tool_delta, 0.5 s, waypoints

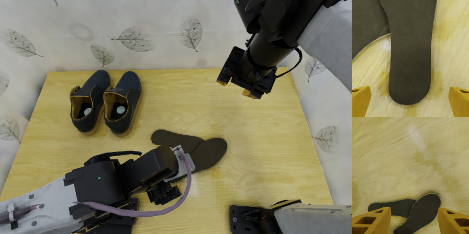R 135 363 244, -6 98 19, 88 14 -45, 46. L -37 510 55, 40 90 19, 43 0 -91, 76. Camera 562, -4 91 41, 100 4 0

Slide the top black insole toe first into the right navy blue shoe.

R500500500 L480500541500497498501
